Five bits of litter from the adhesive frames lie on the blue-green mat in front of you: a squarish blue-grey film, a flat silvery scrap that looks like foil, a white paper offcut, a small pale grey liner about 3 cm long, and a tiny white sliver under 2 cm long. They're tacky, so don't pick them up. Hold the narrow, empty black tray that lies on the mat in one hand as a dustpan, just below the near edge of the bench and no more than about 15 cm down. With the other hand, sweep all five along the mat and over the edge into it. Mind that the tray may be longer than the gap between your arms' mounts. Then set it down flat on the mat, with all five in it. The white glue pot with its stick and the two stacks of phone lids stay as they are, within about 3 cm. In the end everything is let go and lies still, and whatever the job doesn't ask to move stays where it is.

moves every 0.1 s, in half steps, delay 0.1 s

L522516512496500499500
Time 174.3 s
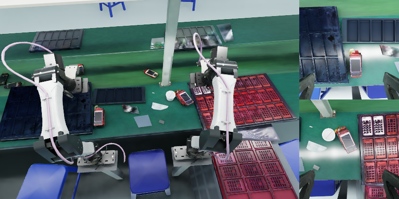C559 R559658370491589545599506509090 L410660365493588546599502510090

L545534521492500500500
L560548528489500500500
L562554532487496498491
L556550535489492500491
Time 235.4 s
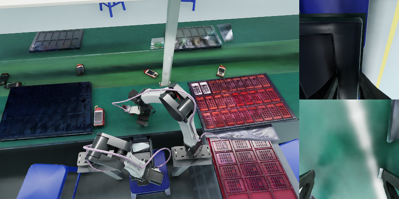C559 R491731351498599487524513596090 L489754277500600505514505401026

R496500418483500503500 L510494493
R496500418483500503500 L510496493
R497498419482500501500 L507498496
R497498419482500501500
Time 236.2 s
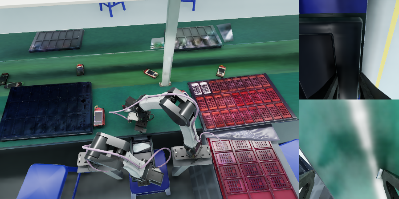C559 R489731341498599487523513596090 L491753276502600504515504401026

R497500419482500501500
R499500418480500503500
R499498418480500503500
R499498418480500503500
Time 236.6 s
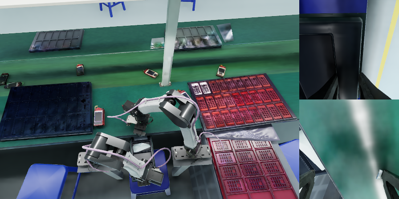C559 R488732336498599488523512597090 L491753276502600504515504401026

R499500418480500503500
R498500421480500503500
R498500421480500503500
R500498419480500503500
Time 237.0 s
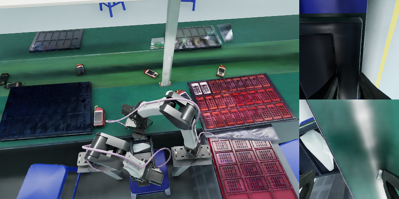C559 R487732331498599487523513597090 L491753276502600504515504401026

R500500419482500501500
R500500419480500503500
R500498419480500503500
R501498421480500503500
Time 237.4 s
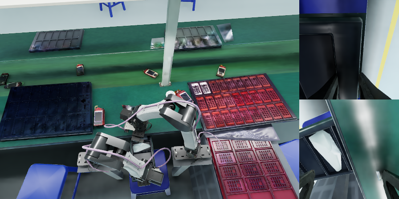C559 R486732327498599488523512597090 L491753276502600504515504401026

R500498419480500503500
R501498421480500503500
R500498422480500503500
R500500422480500503500
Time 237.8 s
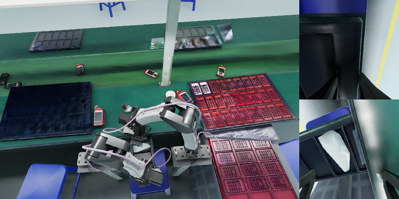C559 R484732321498599487523513597090 L491753276502600504515504401026

R503500431482500501500
R502498439482500501500
R504470455482498501500
R503440466482496501500
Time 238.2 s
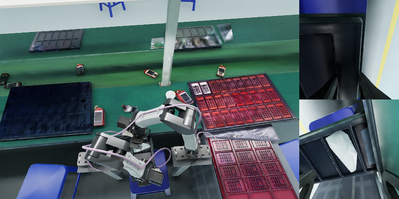C559 R484731318498599487523513596090 L491753276502600504515504401026

R502426470483494503500
R484430512491494506500
R470440546496494510500
R465454573498492510500
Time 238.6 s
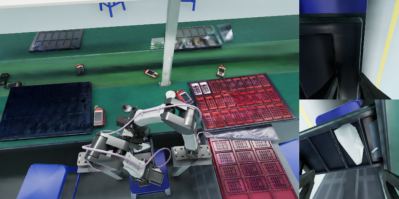C559 R484726317502598480523519595090 L491753276502600504515504401026

R477470551498492507500
R482478545499488504500 L487500490
R481476549499488504500 L476500478
R466474569500488508500 L465500470
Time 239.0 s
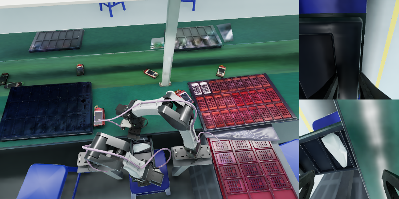C559 R481725328501598479523520595090 L491753275502600504514504401026

R471474556500490508500 L469502480
R475474555501488507500 L468502481500494503490
R476474556501488504500 L469502480499492501490
R468474570503488506500 L462502475499492501490
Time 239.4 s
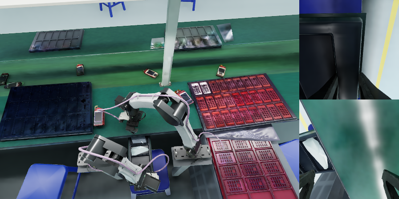C559 R477725339500598479521521596090 L487753270502600504512504401026

R478474555503490506500 L466500480499494501490
R481472555501490504500 L468500481500494500490
R479472556501490501500 L468502478500492500490
R469472572501490504500 L459502472501494501490
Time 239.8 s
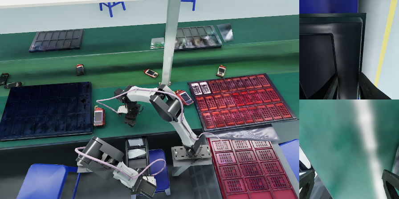C559 R474725350500598479519521596090 L482753266502600504512503401026

R481474552503490503500 L469502483501494501490
R486474549501490501500 L479502495501492501490
R487472544501490501500 L487502507501492501490
R478472546501490501500 L490502510501494501490
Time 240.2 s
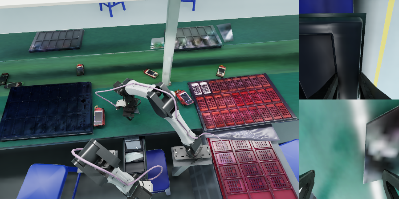C559 R470726361500598479517521596090 L479752261502600504512503401026

R484474538501492501500 L490502510
R492472530500492500500 L490502510
R497480514500494500500 L491502508
R496486504500494503500 L497502506
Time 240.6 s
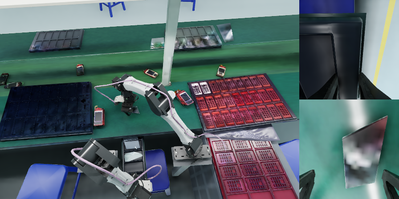C559 R468726369500598479514520597090 L478753262502600504513504401026

R496490499
R493492498
R490496501
R489498503
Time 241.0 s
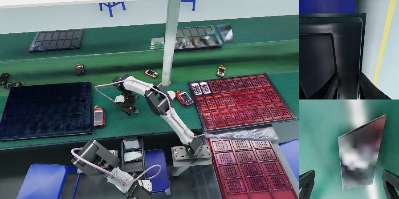C559 R468728370502598478513521597090 L478753262501600504514504401026

R487498504503498506500
R487490504503498506500
R486484503504498507500
R486482503504498507500
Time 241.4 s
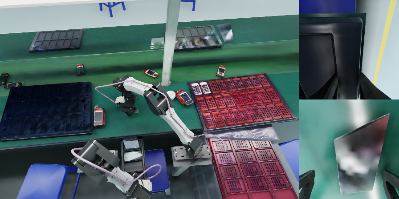C559 R468730370502597478514522597090 L478753263501600504514504401026

R486482503504498507500
R486480503504498507500
R486480503504498507500
R487482501504498507500
R487482501504498507500
R489482503504498507500
R493482501
R497482500
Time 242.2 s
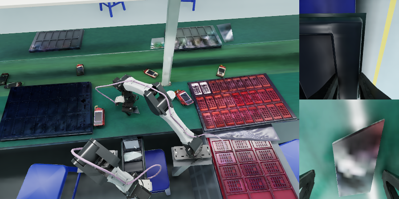C559 R467730371501598479513521597090 L478753263501600504514504401026

R500482497
R500486497
R501490496
R503498494
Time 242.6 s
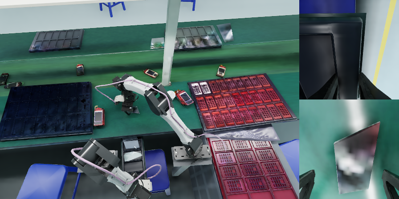C559 R467728371499598480512520597090 L478753263501600504514504401026

R504502496
R503502497
hold
hold
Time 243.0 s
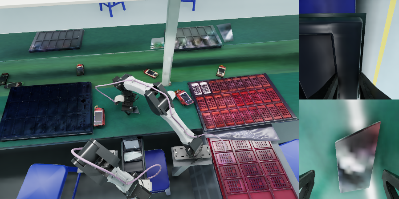C559 R467728371499598480512520597090 L478753263501600504514504401026

hold
hold
hold
hold
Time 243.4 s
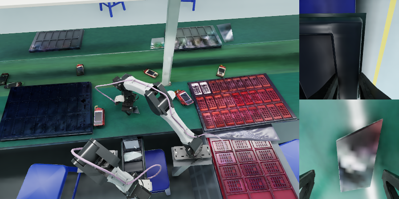C559 R467728370500598479512521597090 L478753263501600504514504401026

hold
R497514503
R499526501500502497500
R497526491
R496526482
R495526466
R495522455
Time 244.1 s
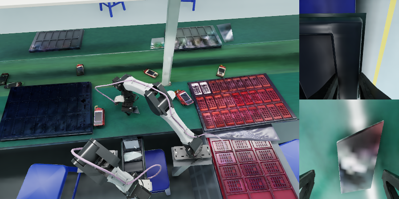C559 R467728370499598480512520597090 L478753263502600504514504401026

R492508455501500501500
R492506452501498501500
R494506453500496503500
R494506453500492503500
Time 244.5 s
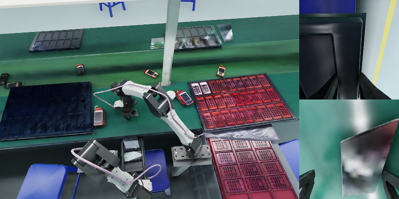C559 R467730363502598479511521597090 L478753263502600504514504401026

R495506452500492503500
R495506452500490503500
R497506450501490501500
R498506452501490501500
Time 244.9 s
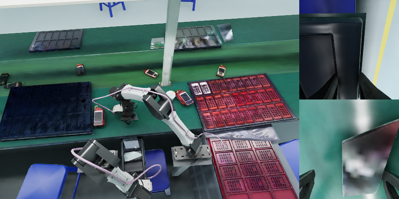C559 R467730355503598479505521598090 L478753263502600504514504401026

R499506465501492501500
R499506470500494503500
R500506475500494503500
R502506473
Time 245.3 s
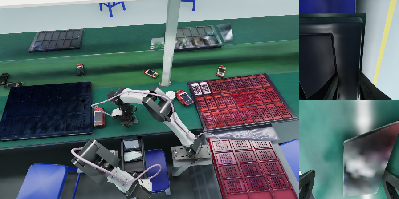C559 R467730349503598479501521598090 L478753263502600504514504401026

R500504475
R500504475500494500500
R502504476
R503506475501494501500
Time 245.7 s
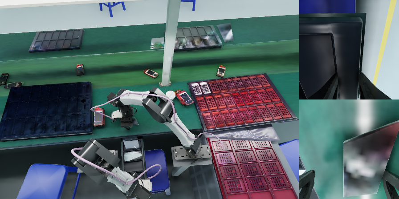C559 R467730346504598479498521598090 L478753263502600504514504401026

R503506475501494501500
R502504482
R502504490
R500504494
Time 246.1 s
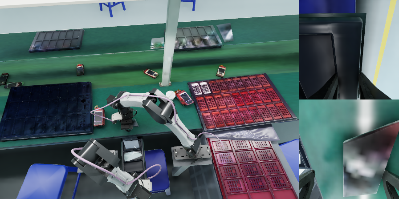C559 R467730344504598480496521598090 L478753263502600504514504401026

R501504496
R501504496
R501504496
R501504496
R501504496
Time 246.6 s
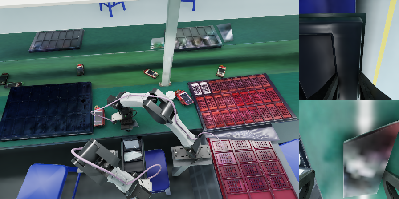C559 R467730343504598480496520598090 L478753263502600504514504401026

R501504496
R501504496
hold
hold
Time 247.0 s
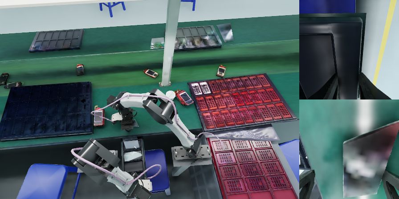C559 R467730343503598480495520598090 L478753263502600504514504401026

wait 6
R499502493499506499500 L489500500
R496502487497514500500 L476500498
R497502480497512500500 L479500498
R499502476497508500500 L486496497
R502502468496502499500 L500492492
R503502463496498499500 L503492492
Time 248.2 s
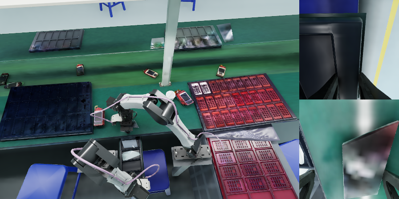C559 R467730341503598481498519598090 L475754264500600505515505401026

R505502456496496499500 L503492492
R505502453496494499500 L503492492
R506502452496494499500 L502492493
R506502452496494499500 L501496496
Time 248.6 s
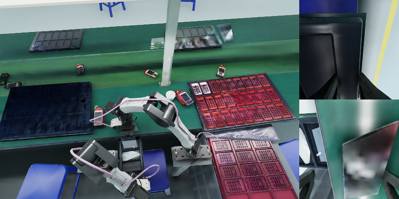C559 R468730334504598481494519598090 L475753263501600505515504401026

R509502452496492499500
R509502452497492500500
R509502452497494500500
R509502452496496499500
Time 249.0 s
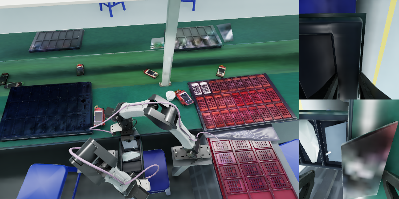C559 R469730327505598482487519597090 L475753263502600504515504401026

R506500458
R506500463
R508500465494506500500
R508500465494506500500
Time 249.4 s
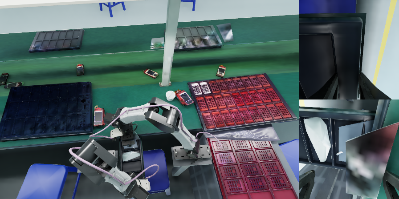C559 R470730321506598482484519597090 L475753263502600504515504401026

R506500463496506499500
R505500465497506500500
R503480475497506500500
R502460484497506500500
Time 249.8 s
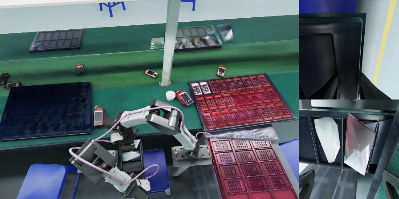C559 R472731315507598480484521597090 L475753263502600504515504401026

R490454501499506504500
R487442507500506506500
R484440507501504507500
R486438508501504504500
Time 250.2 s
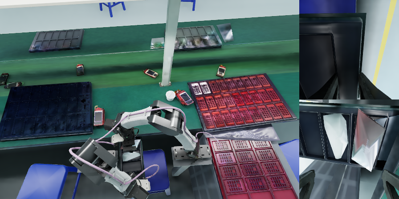C559 R473728313508597479485522596090 L475753263502600504515504401026

R487448507501504504500
R487452507501504504500
R491458506503504503500
R490456507501504504500
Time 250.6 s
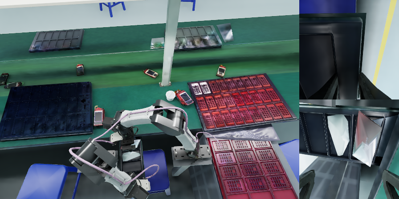C559 R473723313508597479485523596090 L475753263502600504515504401026

R487454507503504506500
R487454507503504506500
R487454507503504506500
R487460507503504506500
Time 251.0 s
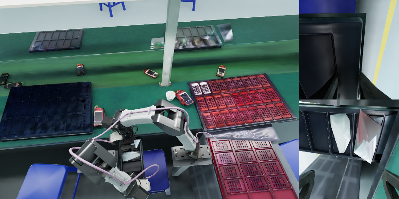C559 R473720312509597478485523596090 L475753263502600504515504401026

R489466508503504506500
R489470508503504506500
R487472510503504506500
R486472508503504506500
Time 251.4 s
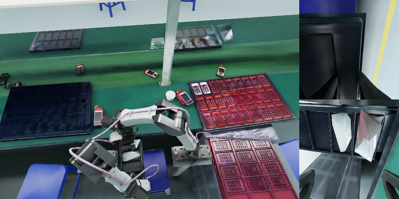C559 R473719312509597478485523596090 L475753263502600504515504401026

R484472510503504506500
R487478510503504506500
R494486508
R500496506
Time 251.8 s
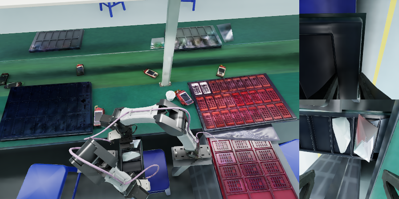C559 R471716312506598479486522597090 L475753263502600504515504401026

R501500504
hold
R500502503
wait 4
R514480514 L509500483
R528456526 L520500466
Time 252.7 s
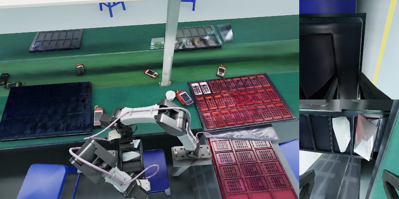C559 R471715313506598479486521597090 L475753263501600504515504401026

R540434536 L531498451
R535444527 L528494459
R543450525500498500500 L523494461
R556458526 L519496462
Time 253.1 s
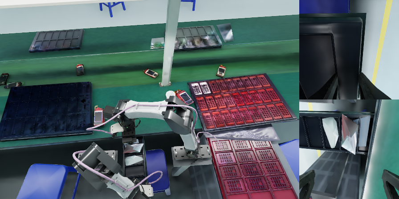C559 R475707318503598480489520597090 L480753256503600503513503401026

R567456529499500496500 L523498455
R583464534500506494500 L529496450
R591478531503510492500 L529494450
R596488530503514492500 L525494451
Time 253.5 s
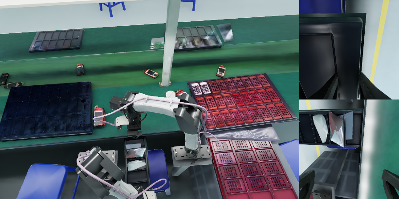C559 R483699324501598481493519598090 L484753249503600503513503401026

R568496518500508492500 L515496469
R566496519502508493500 L512494472503496503490
R570498524502510493500 L513494471504496504490
R586496528503514494500 L519494459503496503490
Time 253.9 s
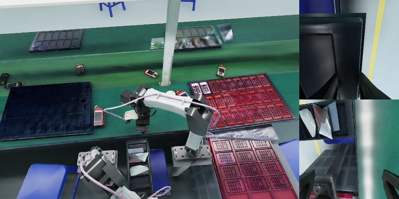C559 R493696329500599483502517599090 L488753242503600503514503401026

R569496522503510494500 L518494466
R566496519503508494500 L509474480
R570500521502510493500 L502458493504496504490
R584500527502514493500 L503444492504498504490
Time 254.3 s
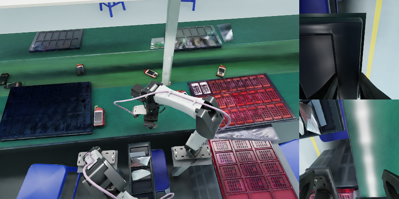C559 R502693334499599487510513599090 L491753237503600503514502401026

R566500519500510494500 L506446489
R565498518500506494500 L504432490
R569500520500508494500 L502416493
R583498525500512494500 L503400494
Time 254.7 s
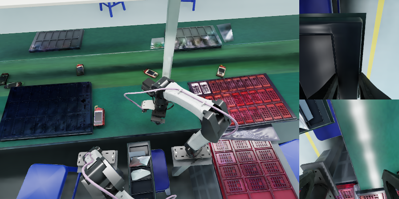C559 R513691340498599490521511597090 L491748237500600505514505401026

R565500515500508494500 L504416493
R563500514500506494500 L501416496
R568500515497506494500 L497418500
R583498523499512496500 L497406500
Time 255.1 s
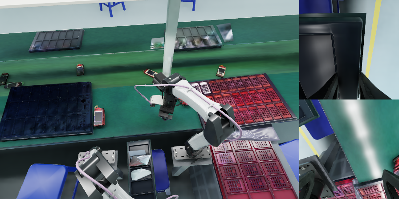C559 R524689345497600493530508595090 L492738236501600505514505401026

R561500514499506496500 L500418497
R559498509499504496500 L500422506
R563498511499504496500 L497428517
R582494518500512497500 L495422524
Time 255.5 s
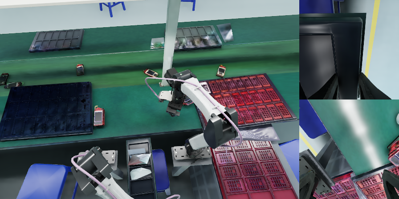C559 R534688349498600495539505592090 L492729236501600505514505401026

R559496512500506497500 L501432516
R555494511499506499500 L505442534
R559490512499508499500 L508454554
R579486518500518500500 L506458572
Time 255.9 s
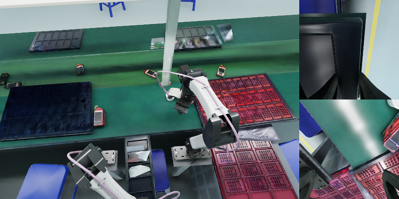C559 R545686352499600496547504588090 L491722239501600505515505401026

R556492512497510500500 L499466557
R555496508494508500500 L498472558
R559496507494510500500 L499478565
R578494511493518501500 L499480582
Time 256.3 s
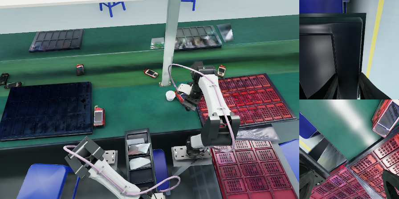C559 R556684354498600498557502582090 L492720248500600505516505401026

R555498508493510501500 L505478562
R555500508493508501500 L508478557496504496490
R561500505494510503500 L510480560497504494490
R579496507494518503500 L509482572497502494490
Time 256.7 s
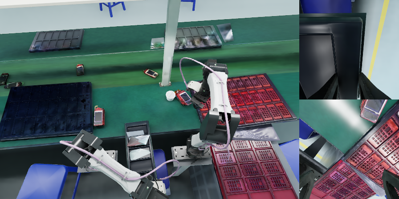C559 R567682356499600498566502575090 L492719259499600505517506402026

R556498507494512503500 L512480555497500494490
R552500508494510503500 L516482551497496494490
R559500507493512504500 L519484557497492494490
R578496508493518504500 L520486570497486494490
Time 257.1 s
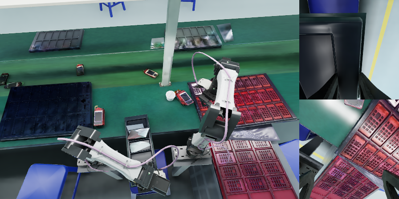C559 R578680358499600499575502567090 L493719269499600505520505402026

R558502508496512504500 L516484557497486494490
R525508503494502506500 L520484555499486493490
R501512499494496506500 L523486561499484493490
R496510501494496506500 L526486567499484493490
